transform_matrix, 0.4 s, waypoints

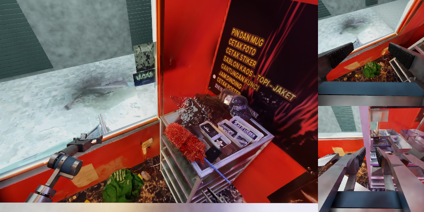R 313 -257 118, 82 41 -40, 45 -89 -1, 28. L 579 403 255, 75 2 -66, 1 -100 -2, 92. Base. Camera 50 -2 1038, 71 1 -70, 0 -100 -1
right matrix: 0.362 0.446 0.818 0.313 0.172 -0.895 0.412 -0.257 0.916 -0.009 -0.401 0.118; gripper: 0.028
left matrix: 0.662 0.006 0.749 0.579 -0.011 -1.000 0.018 0.403 0.749 -0.020 -0.662 0.255; gripper: 0.092
base: 0.000 0.000 0.000

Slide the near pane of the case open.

right matrix: 0.362 0.446 0.818 0.317 0.172 -0.895 0.412 -0.253 0.916 -0.009 -0.401 0.118; gripper: 0.027
left matrix: 0.662 0.006 0.750 0.579 -0.012 -1.000 0.018 0.402 0.749 -0.020 -0.662 0.255
